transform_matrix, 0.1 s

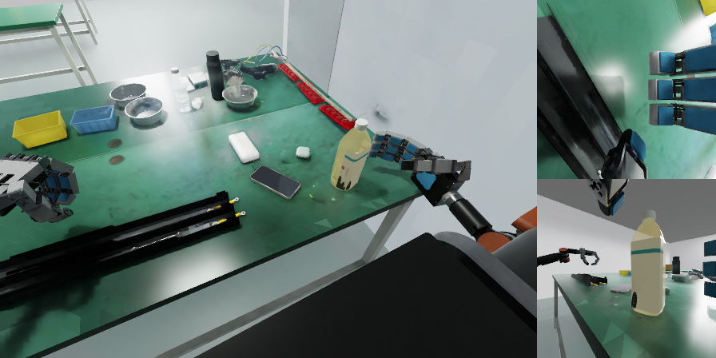R 429 -556 142, 33 94 7, -80 24 55, 138, tips -101 -34 149, -161 -197 129, -132 -215 128, -104 -235 124. L 665 242 125, 0 -4 -100, 100 -3 0, 16, tips -100 71 132, -89 99 124, -62 112 121, -35 125 114. Base. Head -26 47. Camera 123 -27 616, 61 -30 -73, -44 -90 0
right matrix: -0.500 -0.799 0.334 0.429 0.239 0.243 0.940 -0.556 -0.833 0.550 0.070 0.142; gripper: 0.138; thumb: -0.101 -0.034 0.149; index: -0.161 -0.197 0.129; middle: -0.132 -0.215 0.128; ring: -0.104 -0.235 0.124
left matrix: 0.028 1.000 -0.002 0.665 0.999 -0.028 -0.042 0.242 -0.042 -0.001 -0.999 0.125; gripper: 0.016; thumb: -0.100 0.071 0.132; index: -0.089 0.099 0.124; middle: -0.062 0.112 0.121; ring: -0.035 0.125 0.114
base: 0.000 0.000 0.000
head: -0.451 0.819

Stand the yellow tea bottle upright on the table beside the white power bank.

right matrix: -0.499 -0.800 0.334 0.429 0.240 0.243 0.940 -0.556 -0.833 0.549 0.071 0.142; gripper: 0.142; index: -0.161 -0.197 0.130; middle: -0.131 -0.214 0.128
left matrix: 0.028 1.000 -0.002 0.665 0.999 -0.028 -0.043 0.242 -0.043 -0.001 -0.999 0.125; gripper: 0.017; index: -0.089 0.098 0.124; middle: -0.061 0.111 0.120; ring: -0.035 0.124 0.113
base: 0.010 0.001 0.005
